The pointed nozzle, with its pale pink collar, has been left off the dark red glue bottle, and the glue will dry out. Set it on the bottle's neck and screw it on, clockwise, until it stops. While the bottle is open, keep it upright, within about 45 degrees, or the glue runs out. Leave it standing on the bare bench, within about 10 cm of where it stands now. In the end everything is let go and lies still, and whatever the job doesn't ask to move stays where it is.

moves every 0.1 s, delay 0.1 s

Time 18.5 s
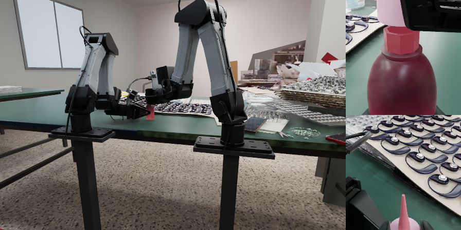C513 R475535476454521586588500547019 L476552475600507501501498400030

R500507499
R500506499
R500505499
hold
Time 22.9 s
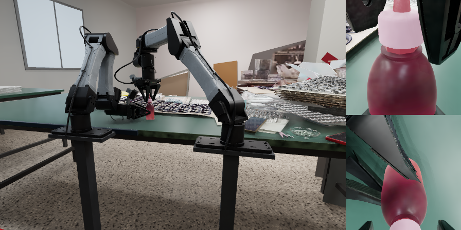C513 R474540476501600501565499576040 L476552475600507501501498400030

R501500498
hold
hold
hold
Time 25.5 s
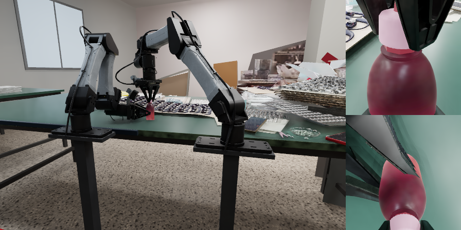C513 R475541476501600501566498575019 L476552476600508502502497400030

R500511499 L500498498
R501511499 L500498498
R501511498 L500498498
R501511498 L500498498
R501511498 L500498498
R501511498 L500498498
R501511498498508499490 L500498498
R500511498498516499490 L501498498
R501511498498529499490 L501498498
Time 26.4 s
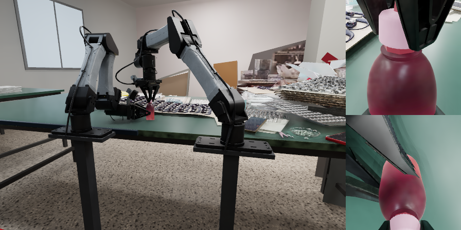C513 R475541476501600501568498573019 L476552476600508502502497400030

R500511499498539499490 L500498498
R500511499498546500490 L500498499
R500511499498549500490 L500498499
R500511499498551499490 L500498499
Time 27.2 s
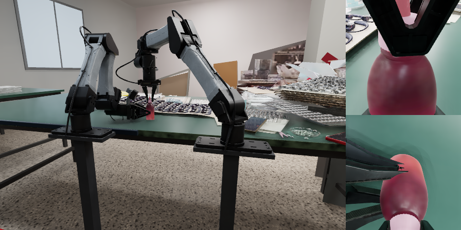C513 R476541476501600499600499498019 L476552475600507501501498400030

R501511501499551499490
R501511501499551499490
R501510501499551498490
R500510501500552498490
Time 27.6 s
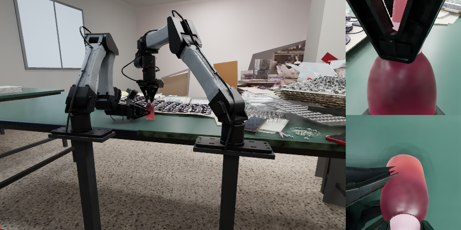C513 R476541475500600498588499453019 L476552475600506500500498400030

R501510502500552498490
R501510502500552498490 L500501502
R501510502500552498490 L500501502
R501510502500552498490 L500501502
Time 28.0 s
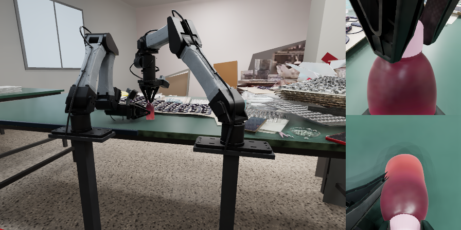C513 R477541475500600497557498418019 L476552475600506500500498400030

R502510502500552498490 L500501502
R502510502500539498490 L500501502
R502510502500525498490 L500501502
R502510502500515498490 L500501502
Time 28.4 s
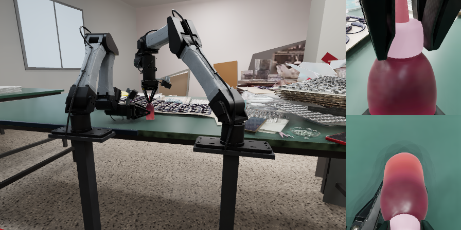C513 R477541474499600497523497403019 L476552475600506500500498400030

R502510502500509498490 L500501502
R502510502500506498490 L500501502
R502510502500505498490 L500501502
R501510501500503498490
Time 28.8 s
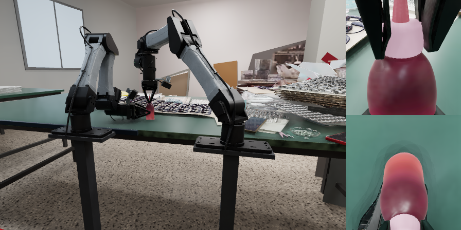C513 R477541474499600497518497402019 L476552475600507500500498400030

R501509500500502498490
R502509500
R502509500
R502508500
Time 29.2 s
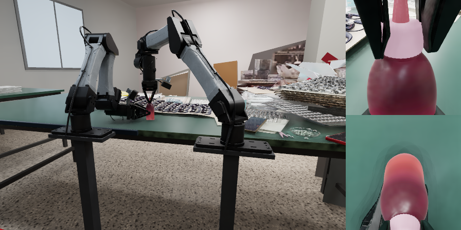C513 R477541475500600498517498402019 L476552475600507501501498400030

R502508499
R501505499
R501502499
R501501499
R500500499
R500500499499501498514
R500500499499500498512
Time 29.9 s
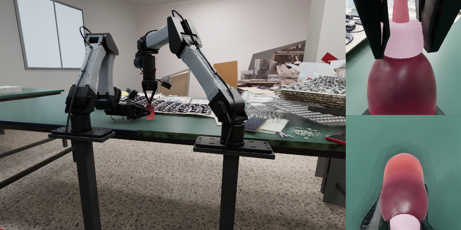C513 R477541475500600498517498401021 L476552476600507501501499400030

R500500499499499498509
R501499498 L500502499
R502497497499485498500 L500503499
R502497497499471498500 L500503499
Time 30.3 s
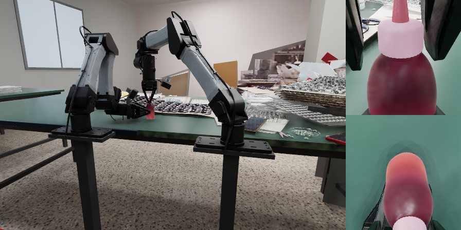C513 R476541476499600498517499401030 L476551476600506501501500400030

R502496496499449498500 L500503499
R502495497499433498500 L500503499
R502495497499423498500 L500502500
R502497497499417498500
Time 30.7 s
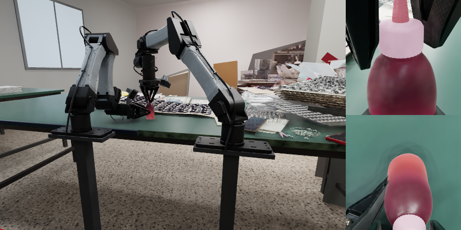C513 R476540476500600499562499422030 L476552475600507501501499400030

R502499496499438498500
R502500497499459498500
R502500497499477498500
R502500497499487498500
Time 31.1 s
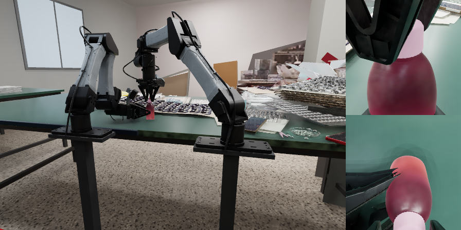C513 R476540476500600499590500457030 L476552475600507501501498400030

R502500497499491498500
R502500497499494498500
R501500498499496498500
R500500499499498499493
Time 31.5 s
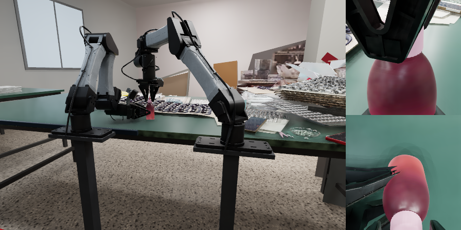C513 R476540476501600498594498465030 L476552475600507501501498400030

R500500500500499499493
R500500500500500500486
R500499500501501500487
R500499501501501500489
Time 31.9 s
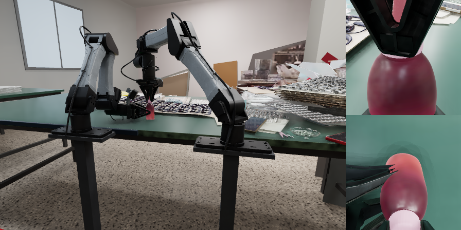C513 R476540476502600498594498466019 L476552475600507501501498400030

R500499501501501500489
R500499501501501500493
R500499500501501500493
R500501500500501500493
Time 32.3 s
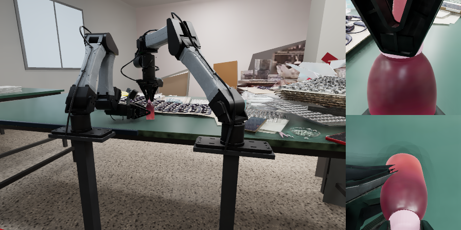C513 R476540476502600498594498466018 L476552475600507501501498400030

R500503500
R500503500
R500503500
R500503500
R500503500
R500502500
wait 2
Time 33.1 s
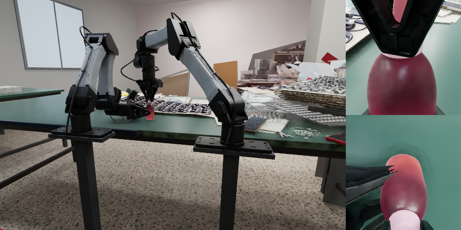C513 R476541476502600498594497466018 L476552476600507501502497400030

hold
R500501500500506500490
R500501499500512500490
R500501499500521500490
R500501500500529500490
R500500500500500500490
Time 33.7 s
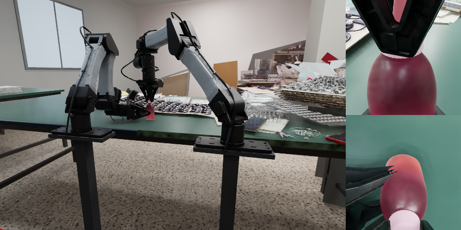C513 R476540475503600498592497460018 L476552475600507500500497400030

R500500500500500500490 L500499502
L500499502
hold
hold
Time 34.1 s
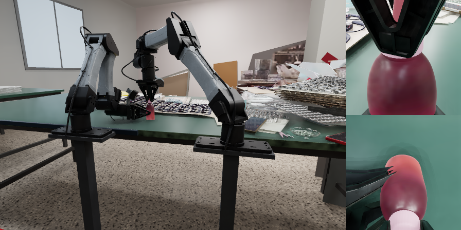C513 R476541475503600499591497459018 L476552475600507500501497400030

R500500500500500500525 L500500501
R500499499499500500525 L500501501
R500498499499500500518
R499496500 L499504499
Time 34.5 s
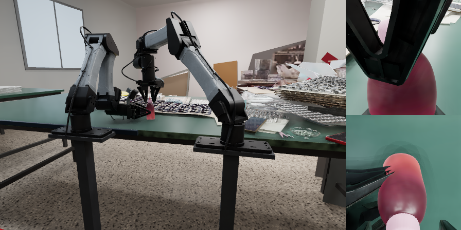C513 R476541475503600498591496459042 L476551476600506501501501400030

R501493498 L499505498497500500529
R502491497 L500505497496500500529
R502486496499500500507 L500505497496501500519
R503480496499500500507 L500507496494501501500
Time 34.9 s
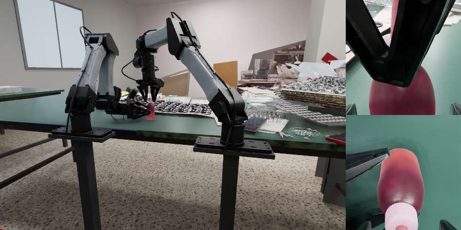C513 R477540475504600498591496459045 L476550476600506501501504400058

R502474497500500501512 L495508494494498502500
R502474497501500502509 L490508492494496502500
R505477494500500502512 L482505490495492503506
R506476493501500502507 L476501491496489504506
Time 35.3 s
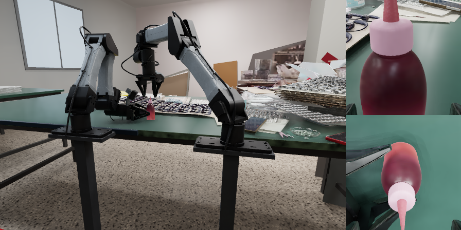C513 R477535474503600498591497459061 L474553474600508503504496400060

R507472491502499503500 L472495492499487504508
R509467488503499503500 L471492492500487505505
R510467486503499503500 L474492493500488504505
R510470487503500503500 L477493493500489504500
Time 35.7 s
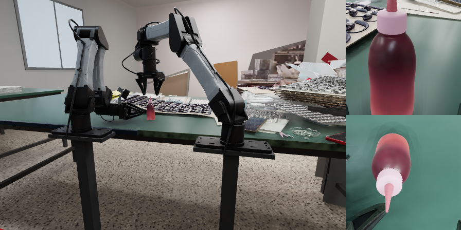C513 R479530472502600498591498459064 L464550473598511518518497402069

R509477489502500503500 L483496493500492503500
R507482492502500502500 L488498494499494503500
R504485496502499502500 L494499495499497502500
R502486499503499502500 L497501495
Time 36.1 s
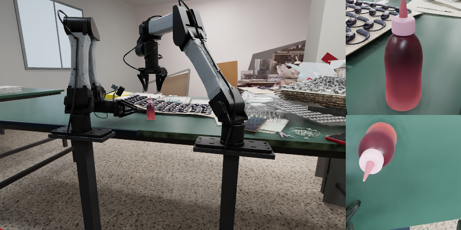C513 R480527469502600498591498459064 L460548473596513525525499403070

R502487500503499502500 L499502495
R501487499503499502500 L499502497
R501487500503500503500 L499501497
R501486500503500503500 L499501498
